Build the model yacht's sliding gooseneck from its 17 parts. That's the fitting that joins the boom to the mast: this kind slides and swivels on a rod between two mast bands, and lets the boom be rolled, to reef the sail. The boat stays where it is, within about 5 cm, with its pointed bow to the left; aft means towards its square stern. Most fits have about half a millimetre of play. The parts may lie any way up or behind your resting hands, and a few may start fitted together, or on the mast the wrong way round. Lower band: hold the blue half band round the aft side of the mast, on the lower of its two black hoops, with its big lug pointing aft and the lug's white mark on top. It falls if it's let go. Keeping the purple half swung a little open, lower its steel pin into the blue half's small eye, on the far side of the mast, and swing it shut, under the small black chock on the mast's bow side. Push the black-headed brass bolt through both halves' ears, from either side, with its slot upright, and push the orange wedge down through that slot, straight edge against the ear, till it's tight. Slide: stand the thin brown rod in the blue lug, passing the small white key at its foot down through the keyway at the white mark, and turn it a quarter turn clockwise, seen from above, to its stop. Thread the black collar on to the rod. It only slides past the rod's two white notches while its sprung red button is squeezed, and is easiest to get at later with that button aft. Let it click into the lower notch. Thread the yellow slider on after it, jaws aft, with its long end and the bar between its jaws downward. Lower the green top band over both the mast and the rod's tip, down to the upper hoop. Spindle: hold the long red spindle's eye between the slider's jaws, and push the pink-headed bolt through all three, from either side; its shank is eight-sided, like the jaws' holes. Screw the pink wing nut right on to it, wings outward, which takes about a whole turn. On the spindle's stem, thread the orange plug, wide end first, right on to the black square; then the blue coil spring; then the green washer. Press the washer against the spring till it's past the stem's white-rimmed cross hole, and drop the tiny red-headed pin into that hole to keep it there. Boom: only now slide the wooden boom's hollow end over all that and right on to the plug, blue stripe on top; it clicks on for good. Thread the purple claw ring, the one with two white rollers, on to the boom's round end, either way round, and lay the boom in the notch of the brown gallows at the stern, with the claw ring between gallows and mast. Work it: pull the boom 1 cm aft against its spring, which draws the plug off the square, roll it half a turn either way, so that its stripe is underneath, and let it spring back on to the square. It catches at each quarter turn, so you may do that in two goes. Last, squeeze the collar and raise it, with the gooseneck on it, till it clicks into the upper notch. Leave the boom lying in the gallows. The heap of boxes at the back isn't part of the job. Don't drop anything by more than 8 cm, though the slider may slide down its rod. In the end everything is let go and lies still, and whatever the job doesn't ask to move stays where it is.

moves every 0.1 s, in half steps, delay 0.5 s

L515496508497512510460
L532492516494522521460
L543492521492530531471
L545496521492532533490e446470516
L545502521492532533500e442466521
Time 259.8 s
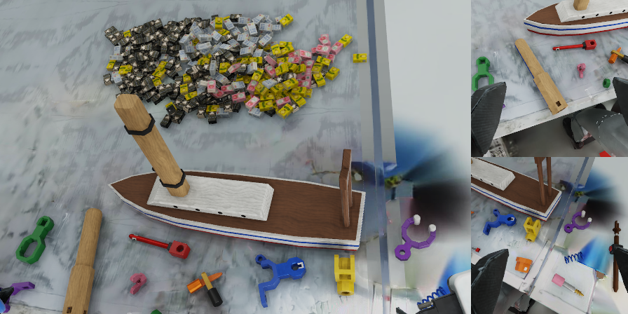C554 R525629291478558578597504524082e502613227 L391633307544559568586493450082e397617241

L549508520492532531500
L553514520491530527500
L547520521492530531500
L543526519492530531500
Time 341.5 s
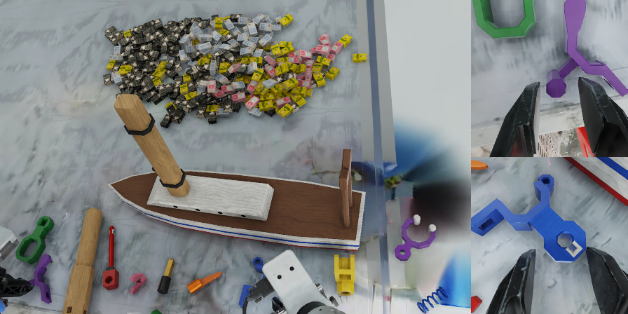C554 R481681313464571561586501551038e496621247 L370679321513595528591500458027e381606275

R500498500500500500461
R500498500500500500461
R500498500500500500471
R500500500500500500470
R500500500500500500470
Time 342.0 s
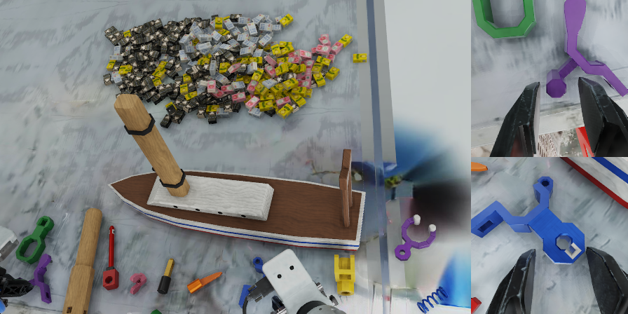C554 R481681313464570561586501551038e496621247 L370679321513595528591500458027e381606275

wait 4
R500498500500500500514
R500498500500500500506
R500500500500500500505
hold
hold
hold
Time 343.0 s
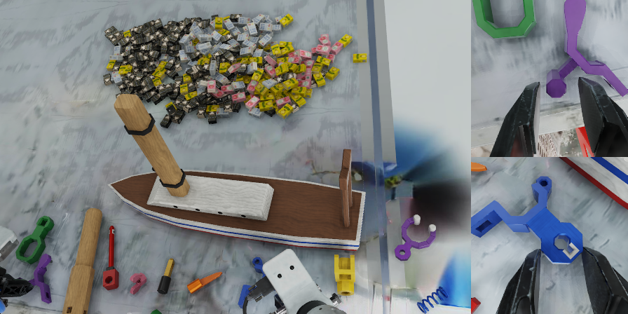C554 R481681313464570561586500550030e496621247 L370679321513595528591500458027e381606275

hold
R498500500
R496500502
hold
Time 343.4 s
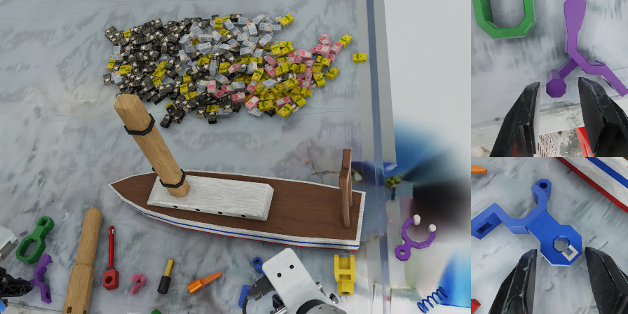C554 R481680313464570561586500550036e496621247 L370679321513595528591500458027e381606275

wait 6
R500500500500500500463
R500500500500500500463
R500500500500500500471
R500500500500500500470
R500500500500500500470
hold
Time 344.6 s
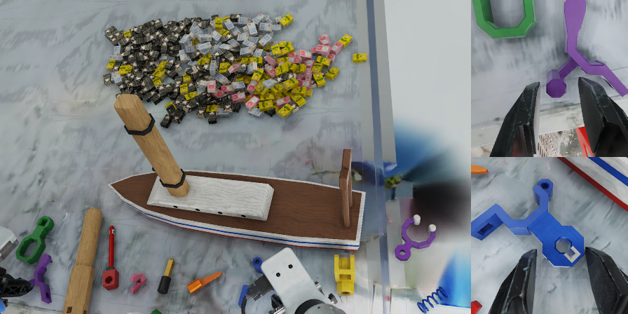C554 R481681314464570561586501550033e496621247 L370679321513595528591500458027e381606275

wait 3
R502476498 L497484494
R502452496 L495468489
R511428489504498500490 L497458488502498498500
R518416484506498501490 L501458492506496497500
R522420481506498501490 L503464494508494497500
R522420481506500503490 L501470494512490497500
R522418479507500505490 L503472492518486496500
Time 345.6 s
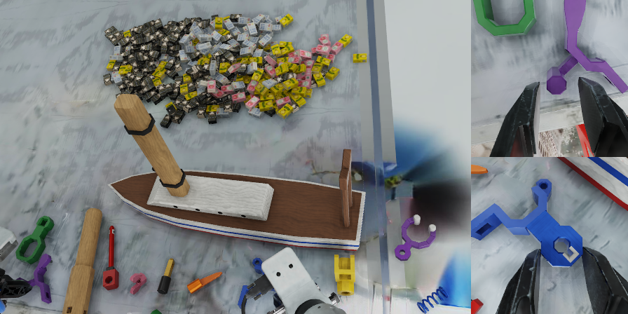C554 R481679313464571561587501550030e497621246 L369678320513595527591500458027e380605274

R523416475507500505490 L501472490520484498500
R516438486506500503490 L502474502516490498500
R516438484506500503490 L503476508518490498500
R519434476506502503490 L500482500518486498500
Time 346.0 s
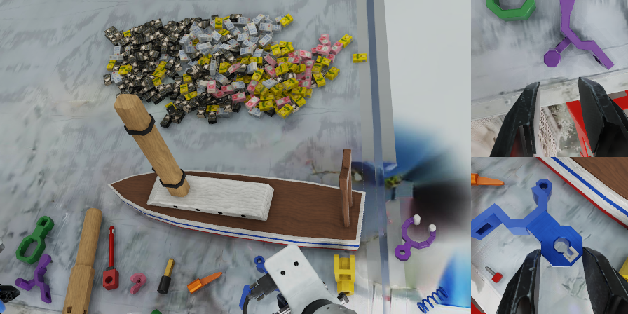C554 R484668309464571561586501551030e498619238 L369672317512595529591500459027e376601268

R526420467506502503490 L501480494520484498500
R518440480506500503490 L502482504516488498500
R516440480 L502484504516488498500
R517436474502500504490 L502488500518486498500
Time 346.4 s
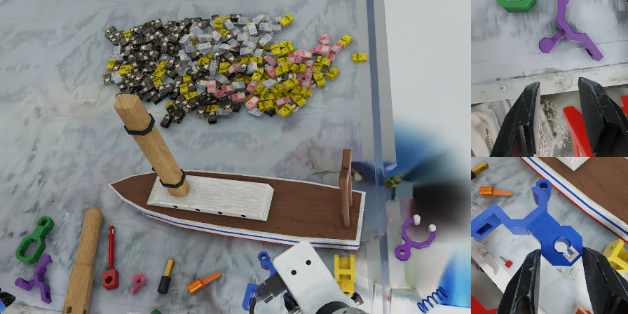C554 R488656305462568562586502551030e501616232 L369669314511592536594502466027e375599261

R522422465 L504488496520484498500
R517442476504500504490 L500488500516488498500
R506440479502500504490 L500488504518488498500
R498432480500498504490 L500492500518484498500
